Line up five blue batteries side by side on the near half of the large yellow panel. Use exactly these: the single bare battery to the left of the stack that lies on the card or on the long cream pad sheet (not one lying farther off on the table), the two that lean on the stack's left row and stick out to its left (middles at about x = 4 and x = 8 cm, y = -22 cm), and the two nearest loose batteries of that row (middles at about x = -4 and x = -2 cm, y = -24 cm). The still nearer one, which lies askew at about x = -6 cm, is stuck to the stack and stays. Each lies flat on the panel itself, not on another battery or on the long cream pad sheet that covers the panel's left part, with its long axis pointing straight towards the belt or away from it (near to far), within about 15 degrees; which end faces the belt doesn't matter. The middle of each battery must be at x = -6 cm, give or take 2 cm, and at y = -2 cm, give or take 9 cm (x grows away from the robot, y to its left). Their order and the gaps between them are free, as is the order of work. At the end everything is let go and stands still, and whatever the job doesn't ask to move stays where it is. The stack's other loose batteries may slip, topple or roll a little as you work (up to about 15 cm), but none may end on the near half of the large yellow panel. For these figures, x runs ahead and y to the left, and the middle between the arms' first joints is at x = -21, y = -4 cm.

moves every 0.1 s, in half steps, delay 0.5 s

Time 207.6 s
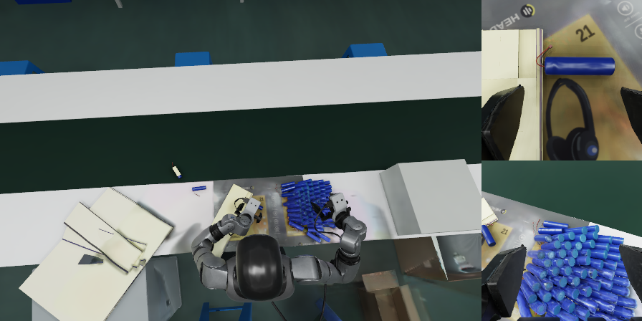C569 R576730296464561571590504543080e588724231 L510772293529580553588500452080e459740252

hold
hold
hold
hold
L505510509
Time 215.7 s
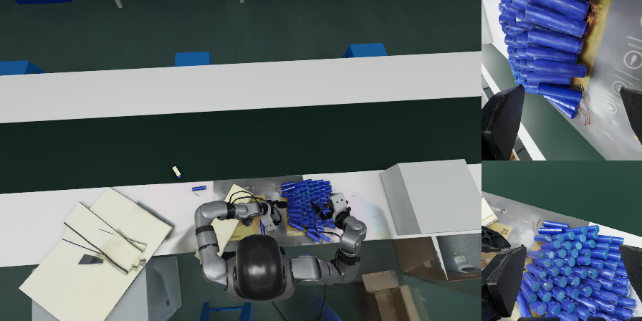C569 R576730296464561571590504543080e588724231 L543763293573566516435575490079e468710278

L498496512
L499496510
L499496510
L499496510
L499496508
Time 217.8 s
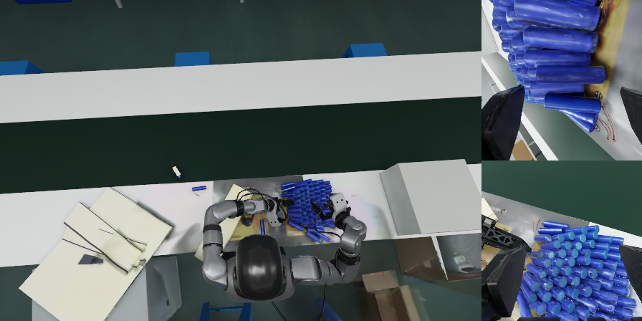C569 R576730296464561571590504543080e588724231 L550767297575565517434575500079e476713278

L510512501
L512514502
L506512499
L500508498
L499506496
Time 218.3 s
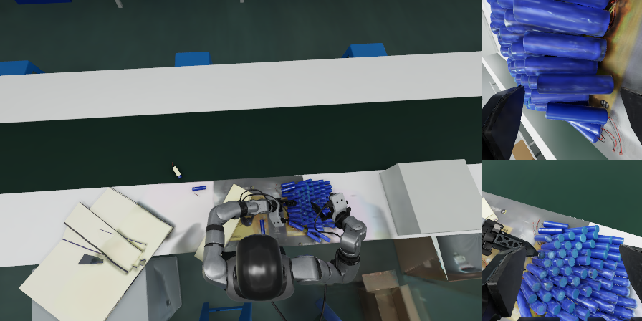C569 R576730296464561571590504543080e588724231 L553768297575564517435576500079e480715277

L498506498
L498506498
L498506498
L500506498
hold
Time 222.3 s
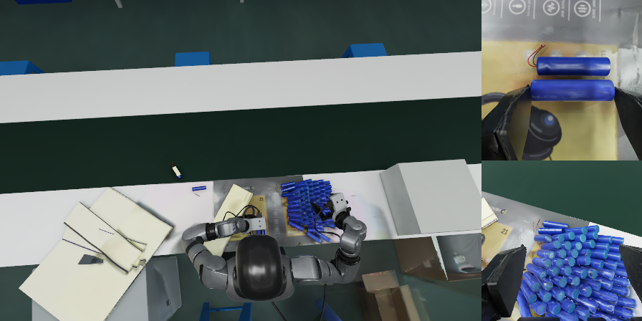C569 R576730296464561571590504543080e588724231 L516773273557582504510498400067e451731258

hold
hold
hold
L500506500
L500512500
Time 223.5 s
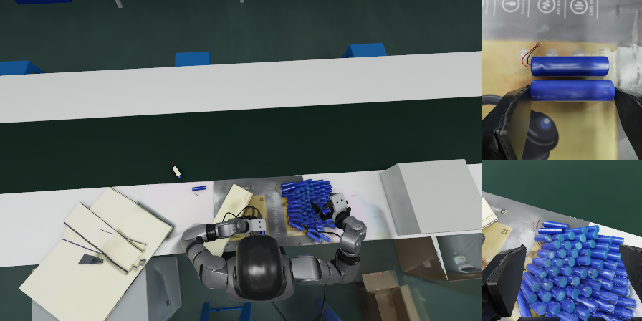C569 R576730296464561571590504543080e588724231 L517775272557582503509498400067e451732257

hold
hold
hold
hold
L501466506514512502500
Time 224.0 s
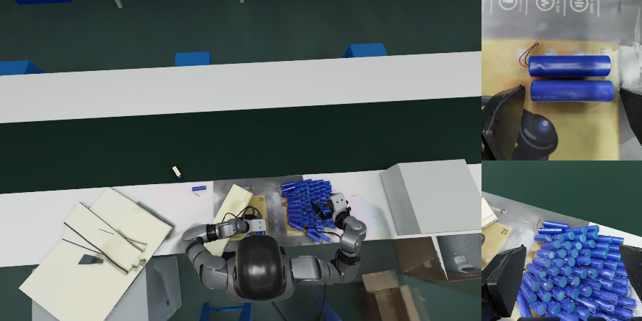C569 R576730296464561571590504543080e588724231 L517776272557582503508498400079e451732257

L505430509526524503500
L519432523542538505500
L532456534548546506500
L540484548554552505500
L546496552554554505500
L545500554556554505500
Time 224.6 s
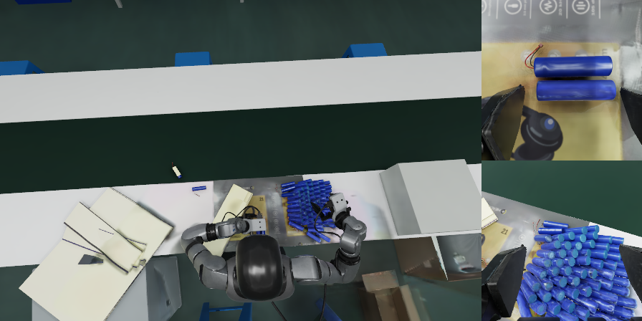C569 R576730296464561571590504543080e588724231 L517770274557582507502507400079e452729260

L547500559556554505500
L546498563558554506500
L546496565558554506500
L546494565560554506500
L546494565560554506500
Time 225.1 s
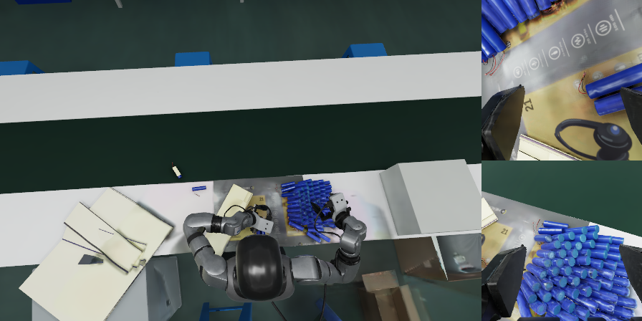C569 R576730296464561571590504543080e588724231 L526764284558580517465543417079e456718270

L548496569560554504500
L549496571560552504500e551496511
L545506560544536504500
L538512547528522504500
L532516536514508502500
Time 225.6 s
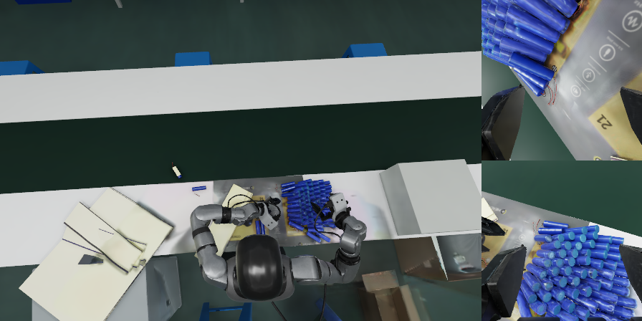C569 R576730296464561571590504543080e588724231 L537763297564573524436568464079e465713276

L526518532506500499500
L513508524
L504500517
L500492512
L501492510
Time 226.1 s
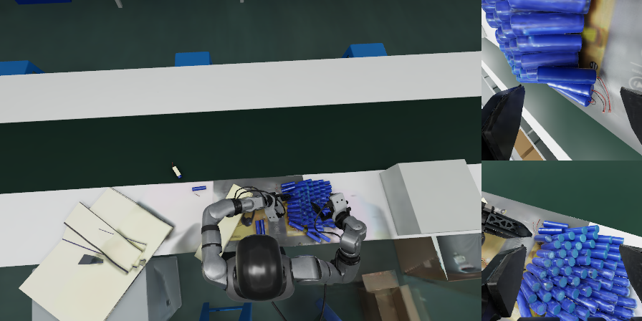C569 R576730296464561571590504543080e588724231 L547766305569568525429571503079e475713278

L501492510
L501492510
L501492510
L503494508
L501494506
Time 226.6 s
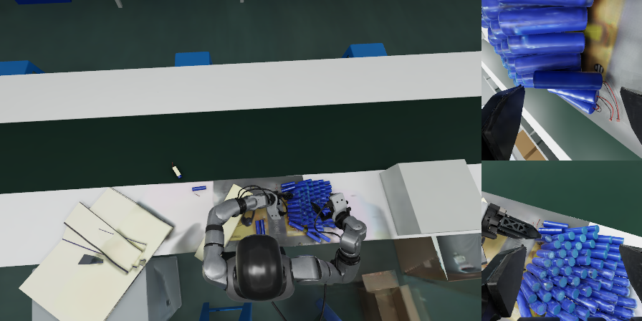C569 R576730296464561571590504543080e588724231 L549768306569567525430571503079e479714277

L502496502
L503498496
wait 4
L508508501500502502500
L514512500
L514516502
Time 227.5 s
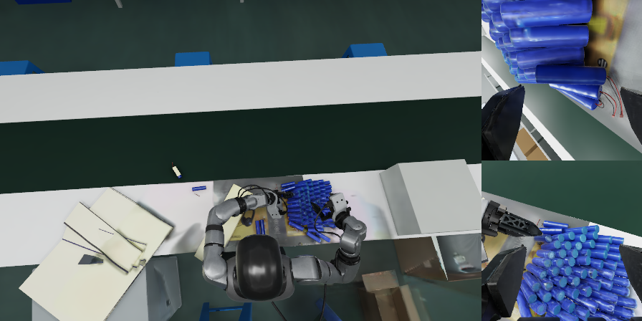C569 R576730296464561571590504543080e588724231 L549767308570567527430571503079e479714277

L508518499500502502500
L508516499
L508516499
L510516499
L508516501
L504512501
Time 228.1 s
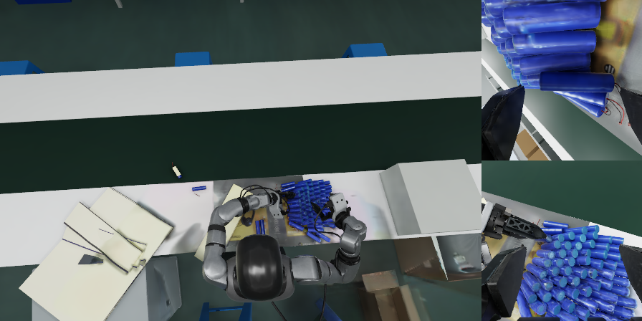C569 R576730296464561571590504543080e588724231 L552768308570567526430571504079e482715277

L500508498
L499508496
L499508496
L499506496
L499506494
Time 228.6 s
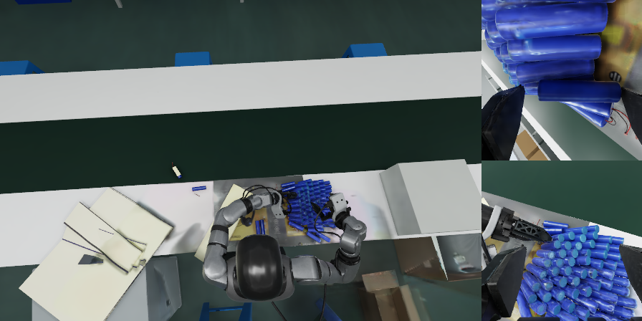C569 R576730296464561571590504543080e588724231 L554770308570567526430571504079e486717276

L501506494
L498506498
L498504498
L499504496
L498504498
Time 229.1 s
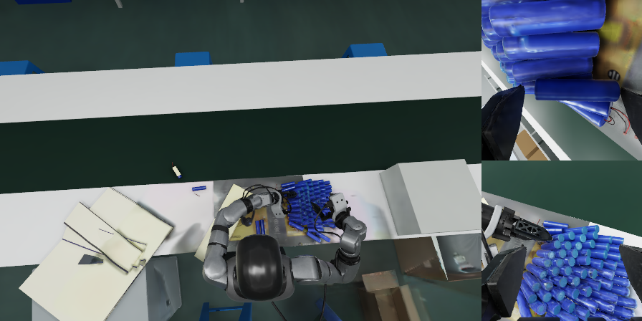C569 R576730296464561571590504543080e588724231 L554770309570567526430571504079e486717276

L498504500
L498504498
L498504498500500502475
L498504498500500502475
L502496500500500498486
L502496502500500498488
L502496502500500500488
L502496502500500500488
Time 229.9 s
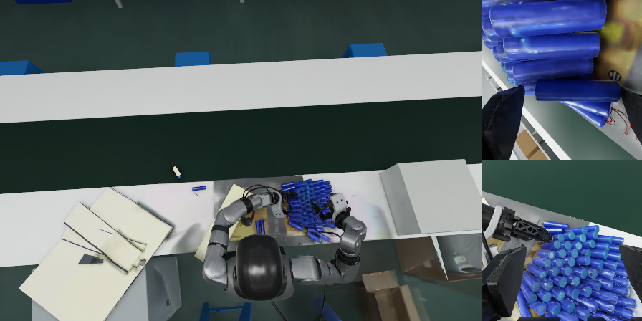C569 R576730296464561571590504543080e588724231 L554771308569567526430571504074e486717276

L485474492496496499490
L470450486494494499490
L455448458474478495490
L447460439457460490490
L443478424443448489490
L446484422441446488490
L445486426441444490490
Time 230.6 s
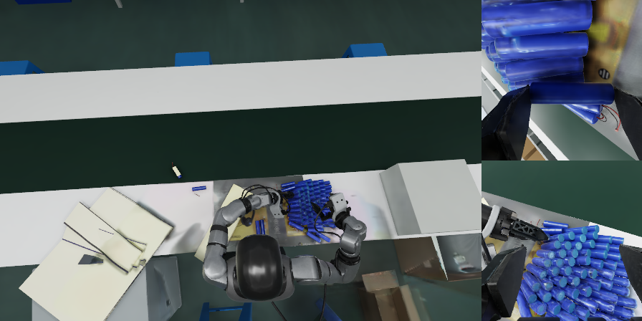C569 R576730296464561571590504543080e588724231 L549769308567570526428569502067e481716276

L440488432441442490490
L440490432441442492490e445536461
L438490431441444492490e449540455
L438486435445444491490
L436486437444444493490
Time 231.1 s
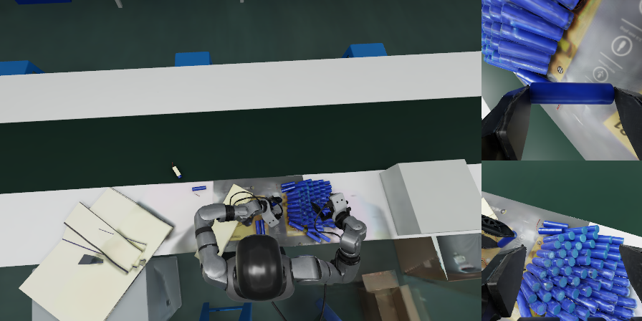C569 R576730296464561571590504543080e588724231 L535766295561576523440563450067e463717274

L440498438444444493490
L441508440444444493490
L461530463456456494490
L480546483470468496490
L494534499486484498490
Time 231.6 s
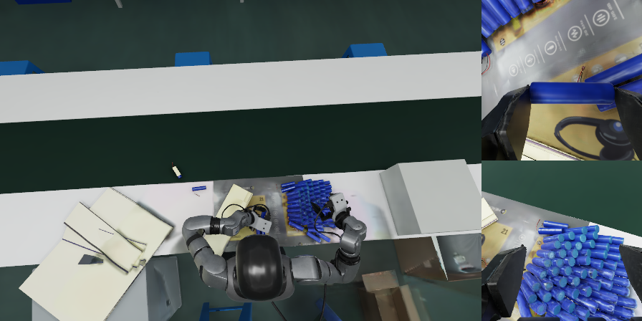C569 R576730296464561571590504543080e588724231 L521766281557581512473533410067e452724265

L500514498494494497490
hold
L503498496
L503500496
L501500494
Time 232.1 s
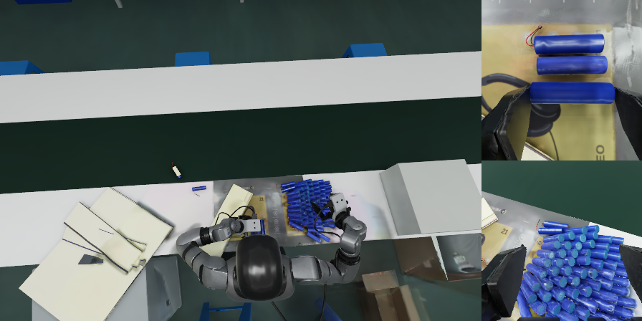C569 R576730296464561571590504543080e588724231 L511773272556583503508499400067e447731253

L501500496
hold
hold
hold
L502504498
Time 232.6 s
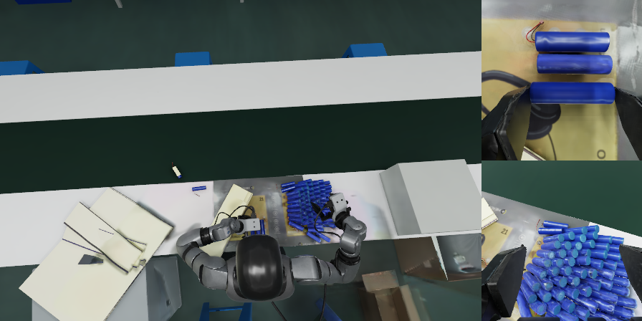C569 R576730296464561571590504543080e588724231 L511774272557582503509498400067e447732252

L504510499
L506514499
L506516499
L504512499
L502506500
L500502500500500500514
L500502500500500500514
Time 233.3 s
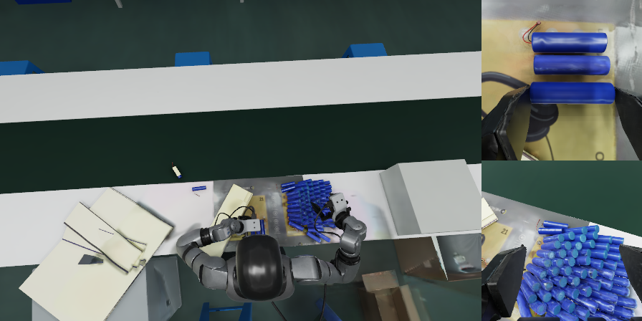C569 R576730296464561571590504543080e588724231 L511774271557582503509498400067e447732252

L500502500500500500510
hold
hold
hold
hold
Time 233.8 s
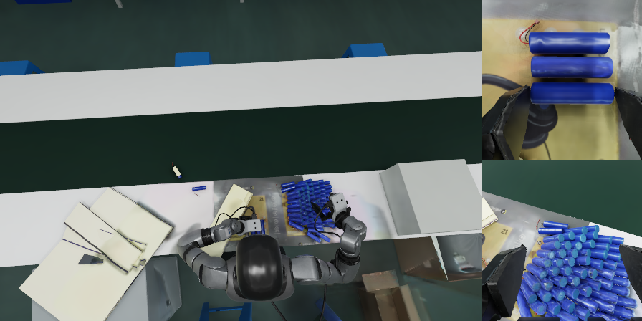C569 R576730296464561571590504543080e588724231 L512776271558582503509498400079e447732252

L506466501512516500500
L510430501524532499500
L532430504539552497500
L548454502545560498500
L562478506549564496500
L566490507549566496500
L565496511551566497500
L565496513551566497500
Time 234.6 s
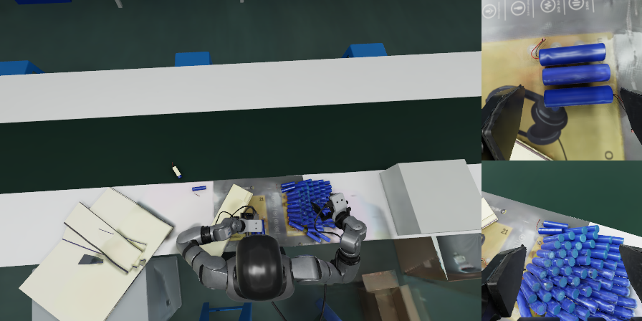C569 R576730296464561571590504543080e588724231 L514767273558581505493511401079e448728257

L565496514551566497500
L564494516553566497500
L566494519553566497500
L566492519553564497500
L568494521553564497500
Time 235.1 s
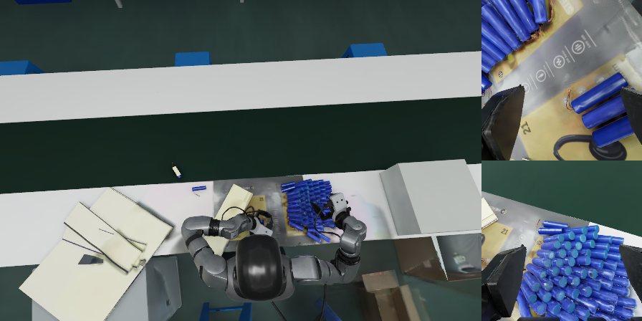C569 R576730296464561571590504543080e588724231 L527763275563577505453543423079e454722267

L570494523553564497500
L562506520541548497500e563494510
L554518519529532498500e558508502
L542522518514514498500
L536518517508504497500
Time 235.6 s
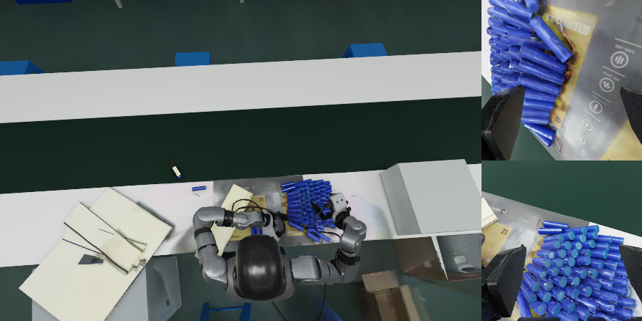C569 R576730296464561571590504543080e588724231 L545761277567574500427566484079e467716275

L520510515
L510500513
L507494509
L505492507
L505492507
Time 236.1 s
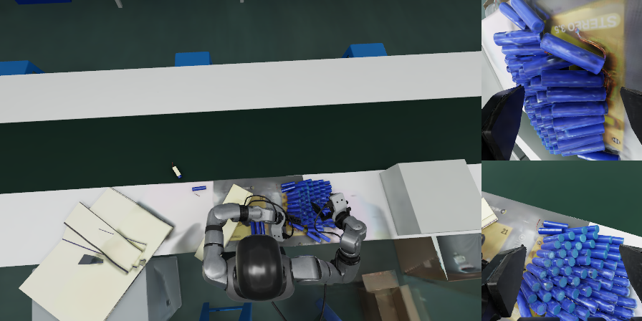C569 R576730296464561571590504543080e588724231 L556766278568574497428567516079e479716277

L505492507
L505492507
L505492505
L504494503
L502496500
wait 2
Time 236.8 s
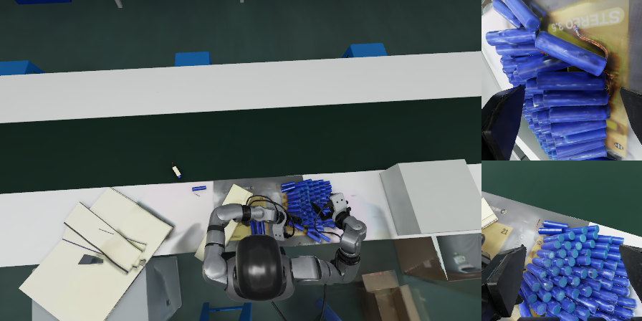C569 R576730296464561571590504543080e588724231 L557767279568574498428567516079e481716277

hold
hold
L504510501
L508516501502500498500
L508522503
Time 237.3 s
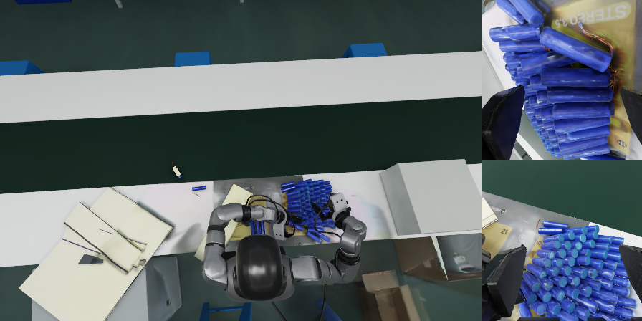C569 R576730296464561571590504543080e588724231 L557766279568573498428568517079e481716276

L504522503
L506518503
L506518501
L508518497
L506516497
L502512498
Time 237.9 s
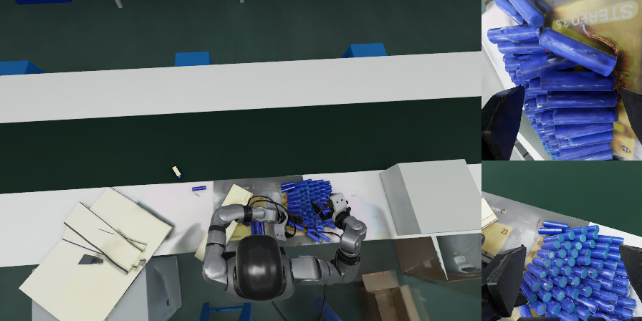C569 R576730296464561571590504543080e588724231 L559767280569572499429568517079e482717276

L498510500
L496508497
L497506496
L499506496
L499506496
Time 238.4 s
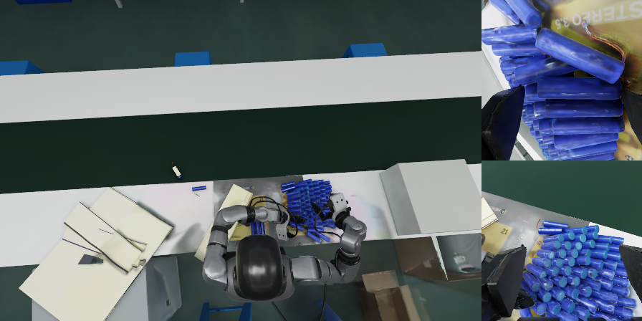C569 R576730296464561571590504543080e588724231 L561770280569572499429568517079e485719275

L498506498
hold
hold
hold
L498502500500500500475
L498502500500500500475
